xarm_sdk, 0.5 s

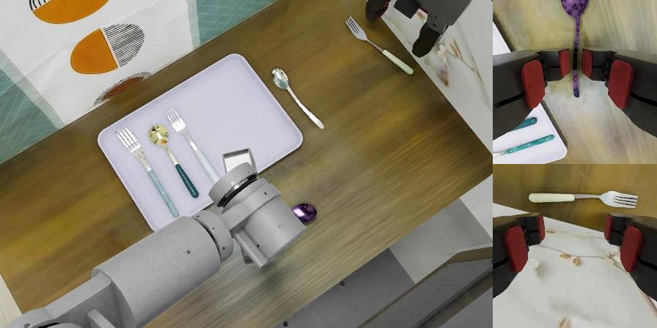R 489 -464 55, 4 -14 -99, 97 24 0, 106. L 314 30 14, -4 -10 -99, -90 43 -1, 27. Camera 222 128 1032, 20 -14 -97, -56 -83 0
right.set_servo_cartesian([489.1, -464.4, 55.1, 180.0, 8.1, 104.2])
right.set_gripper_position(850)
left.set_servo_cartesian([314.2, 29.8, 13.7, -179.7, -5.9, -115.4])
left.set_gripper_position(215)

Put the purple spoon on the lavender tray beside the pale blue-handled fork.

right.set_servo_cartesian([488.5, -462.1, 54.5, 180.1, 8.2, 104.4])
right.set_gripper_position(849)
left.set_servo_cartesian([314.5, 29.7, 9.0, -179.7, -5.9, -115.3])
left.set_gripper_position(119)
